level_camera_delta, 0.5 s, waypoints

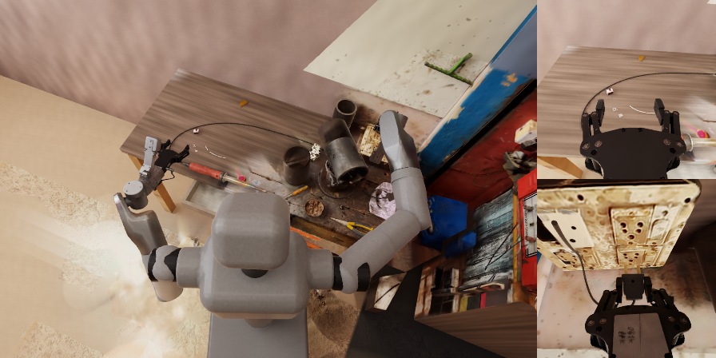R 493 1076 779, 21 84 49, -92 0 39, 30. L -316 999 651, 32 26 91, 95 -5 -32, 70. Camera 1197, 2 89 46, 100 -2 0

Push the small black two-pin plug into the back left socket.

R501509502500500499470
